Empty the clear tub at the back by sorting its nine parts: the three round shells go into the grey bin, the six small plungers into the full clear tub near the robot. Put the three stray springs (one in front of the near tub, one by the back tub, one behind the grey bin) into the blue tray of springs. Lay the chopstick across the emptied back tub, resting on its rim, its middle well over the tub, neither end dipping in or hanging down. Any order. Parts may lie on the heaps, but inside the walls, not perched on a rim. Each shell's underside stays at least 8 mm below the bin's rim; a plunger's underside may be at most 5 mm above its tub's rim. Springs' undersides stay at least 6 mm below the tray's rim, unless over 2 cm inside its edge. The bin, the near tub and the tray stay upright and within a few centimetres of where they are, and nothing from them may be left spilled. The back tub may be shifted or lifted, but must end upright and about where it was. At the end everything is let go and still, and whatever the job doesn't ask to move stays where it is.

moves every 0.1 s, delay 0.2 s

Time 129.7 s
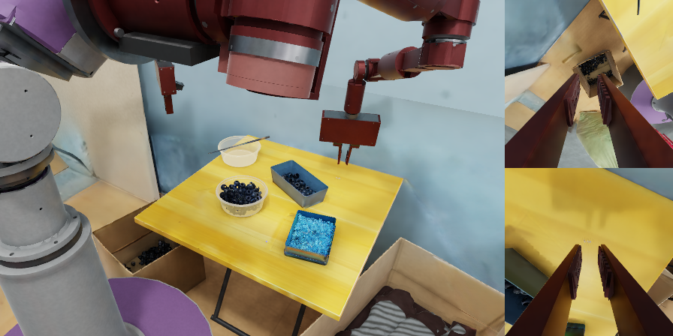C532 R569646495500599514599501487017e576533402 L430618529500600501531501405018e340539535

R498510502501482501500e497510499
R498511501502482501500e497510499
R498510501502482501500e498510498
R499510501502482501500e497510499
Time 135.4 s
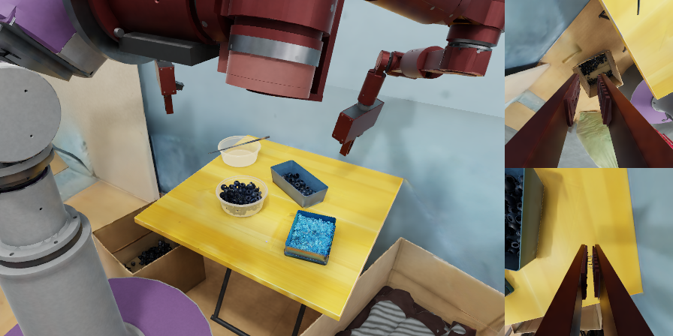C532 R570634494486597519572497570004e583532394 L430618529500600501531501405018e340539535

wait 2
R499501497500499499496e501500499
R495504490499495497496e503498496
R488507480498490495496e505497493
R484511469497485493496e508495489
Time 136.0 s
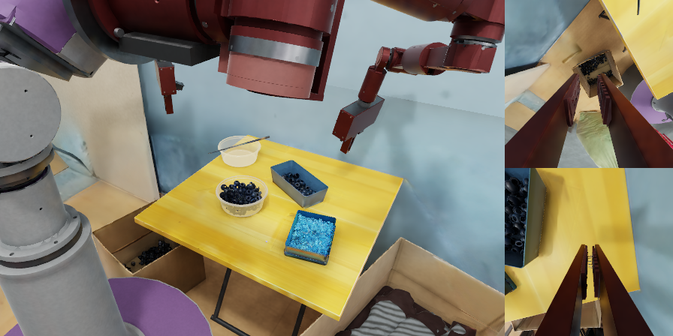C532 R569635492487598518569496572004e584530392 L430618529500600501531501405018e340539535

R481513458497482492496e510493486
R477515449496479492496e512492483
R473515442496477492496e512492482
R472514435496477493496e512491480
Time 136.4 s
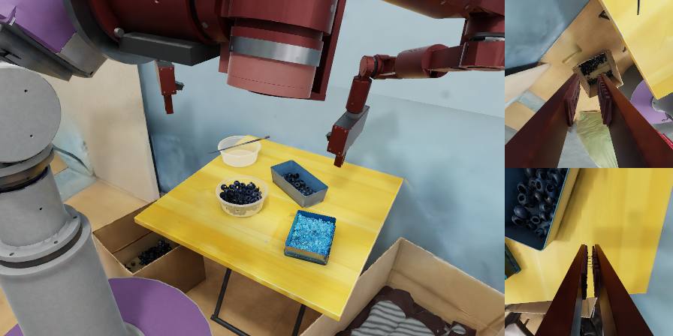C532 R560641475494599510548494588004e588528387 L430618529500600501531501405018e340539535

R469512430496476495496e512490480
R468510429496477497496e510490480
R470507429497479498496e509491481
R473503434497482499496e508492483
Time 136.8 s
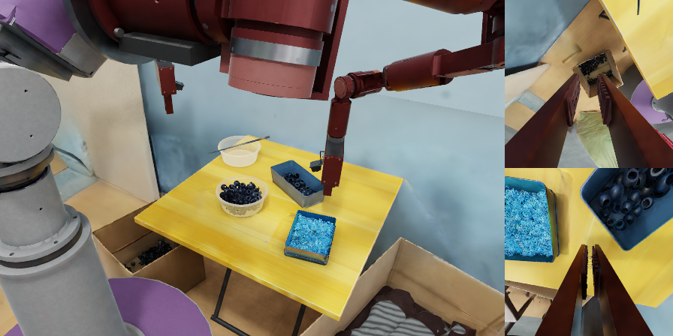C532 R547646445500600503514497599004e592524379 L430618529500600501531501405018e340539535

R478500446497485500496e506494487
R483499460498489500496e504495490
R489499475499494500496e502497494
R496500492e501499497
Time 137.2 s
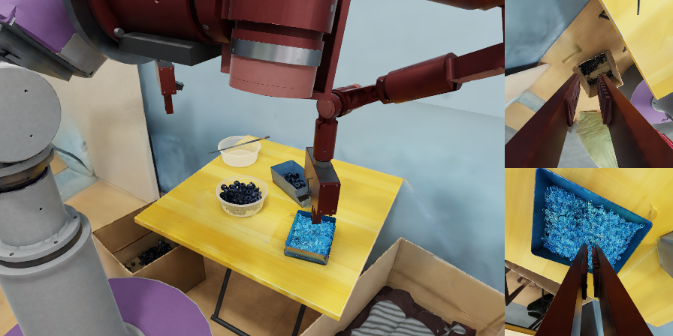C532 R537647422501600499490501600004e595521373 L430618529500600501531501405018e340539535

hold
hold
hold
hold
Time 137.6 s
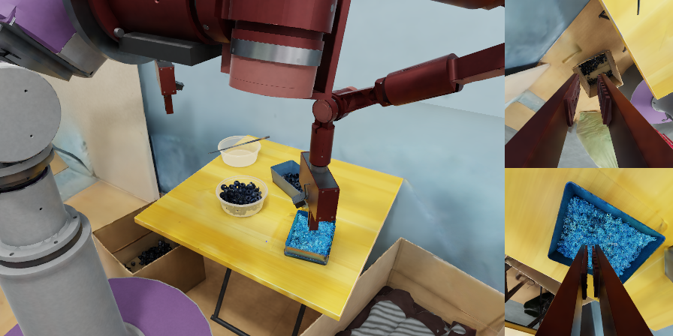C532 R536647420501600499488501599004e595521373 L430618529500600501531501405018e340539535

R500506500
R500512500
R500514499
R500514499
R500510500
R499506500
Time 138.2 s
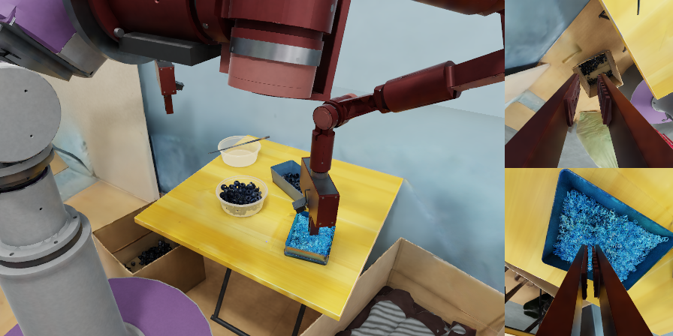C532 R537652419501600499489501599004e595524373 L430618529500600501531501405018e340539535

R499505500
R500503500500500500514
R500501500500500500513
R500500500500500500505
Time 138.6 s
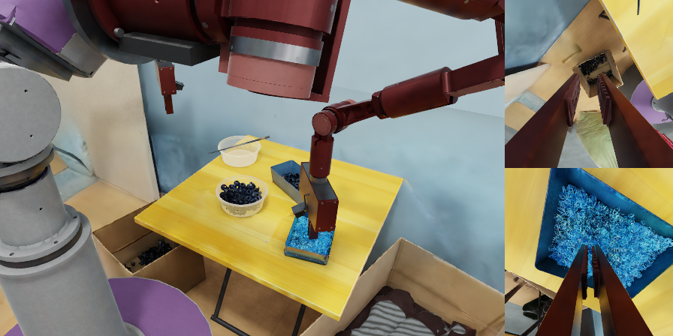C532 R537654419501600499489501599011e594525374 L430618529500600501531501405018e340539535

hold
hold
hold
R500482500
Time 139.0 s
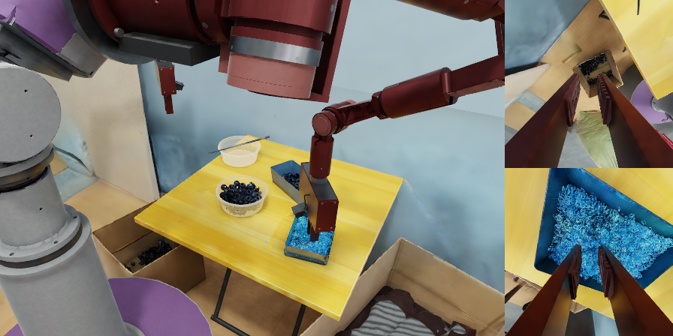C532 R537654420501600499489501599017e595524373 L430618529500600501531501405018e340539535

R500465500
R500459500
R501459500
R501459501
R501458501
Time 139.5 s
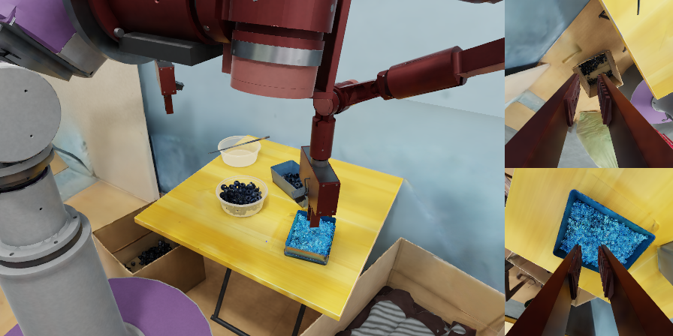C532 R536638419500600499489501599017e596516370 L430618529500600501531501405018e340539535

R501476501
R501495501
hold
hold
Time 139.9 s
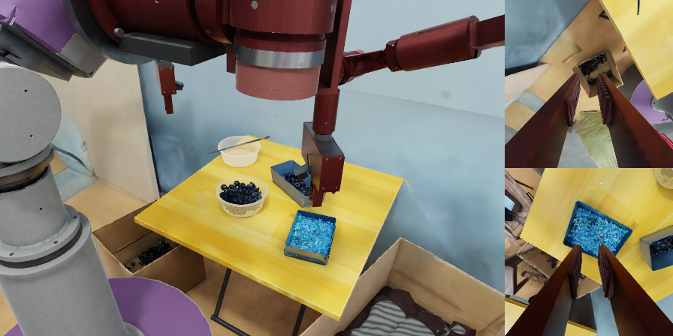C532 R536627420500600500489500599017e597510368 L430618529500600501531501405018e340539535

hold
hold
hold
hold
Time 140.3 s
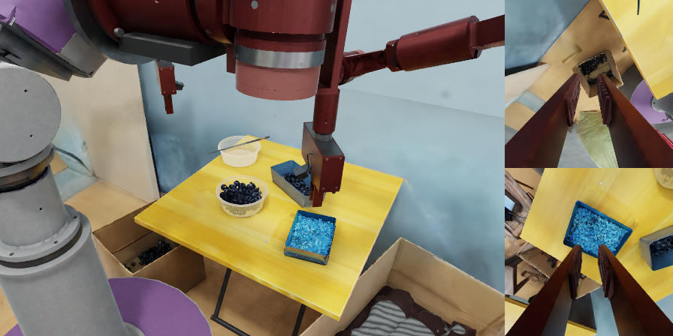C532 R536627420500600500489500599017e597510368 L430618529500600501531501405018e340539535

hold
hold
hold
hold
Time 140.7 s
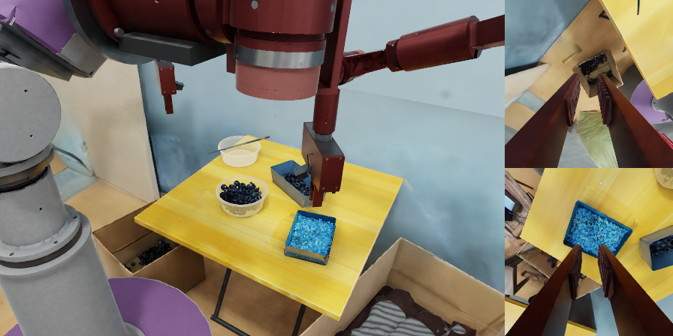C532 R536627420500600500489500599017e597510368 L430618529500600501531501405018e340539535

hold
hold
hold
hold
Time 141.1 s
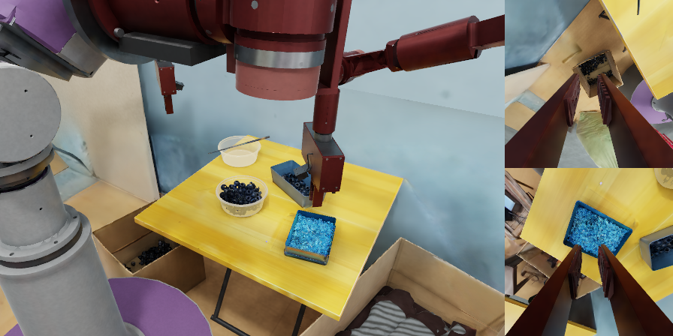C532 R536627420500600500489500599017e597510368 L430618529500600501531501405018e340539535

done
